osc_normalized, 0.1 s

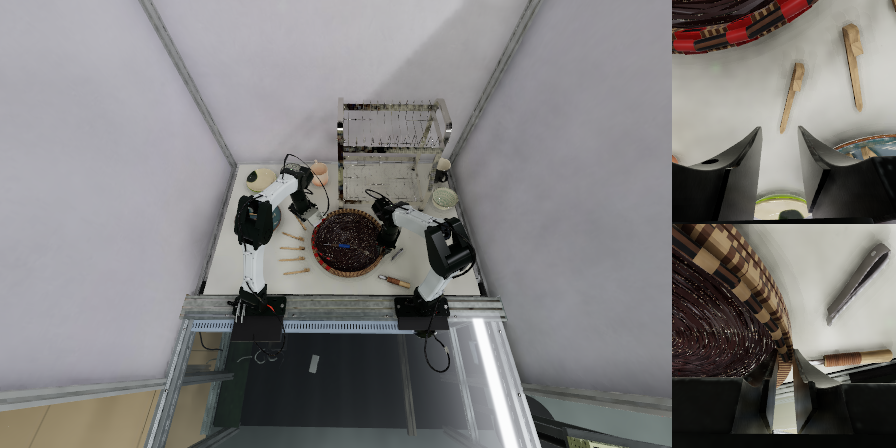R 213 -176 47, -3 -3 -100, -44 -89 4, 14. L 382 169 70, -12 -13 -98, -71 70 0, 34. Camera -190 -4 979, 50 2 -87, 1 -100 -2

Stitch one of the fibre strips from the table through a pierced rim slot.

[0.000, 0.000, 0.000, 0.000, 0.000, 0.000, 1.00, 0.000, 0.000, 0.000, 0.000, 0.000, 0.000, 0.24]
